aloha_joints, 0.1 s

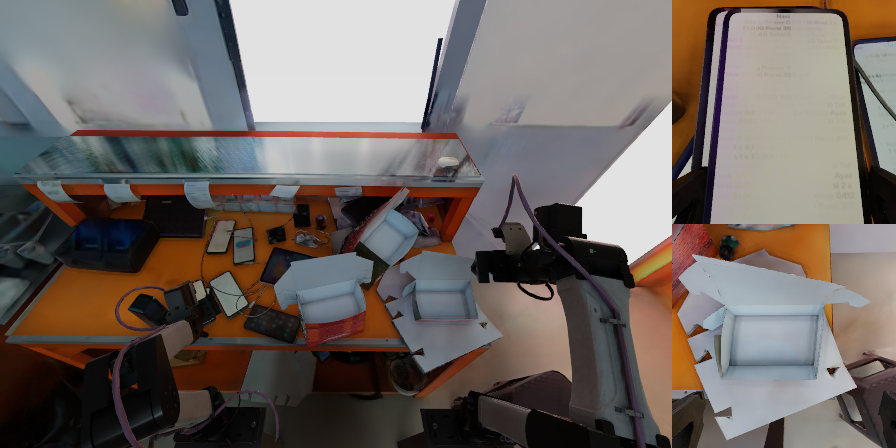R joints -13 74 91 -79 -7 -11, 274 -354 311, 50 0 -87, 0 -100 0, 90. L joints 25 80 25 6 -5 -7, 286 458 50, 56 36 -75, 55 -83 1, 81. Camera -74 18 846, 67 1 -74, 1 -100 0
[0.432, 1.391, 0.435, 0.103, -0.094, -0.127, 0.90, -0.233, 1.285, 1.596, -1.375, -0.118, -0.200, 1.00]

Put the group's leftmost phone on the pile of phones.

[0.463, 1.422, 0.408, 0.222, -0.115, -0.111, 0.74, -0.233, 1.285, 1.596, -1.375, -0.118, -0.200, 1.00]
